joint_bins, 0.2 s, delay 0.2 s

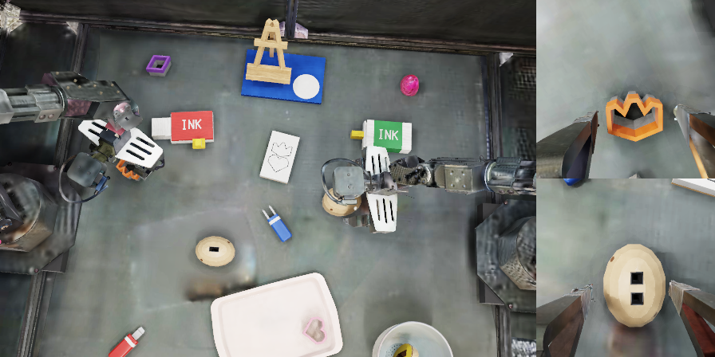R joints -21 1 51 52 17 -75, 79 -128 33, -6 49 -87, 99 12 0, 64. L joints 40 -1 48 -7 56 157, 112 290 32, -24 11 -96, 42 91 0, 65. Camera -149 16 1015, 25 1 -97, 7 -100 1

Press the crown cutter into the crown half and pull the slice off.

128 128 128 130 127 126 253 128 128 128 128 128 128 255
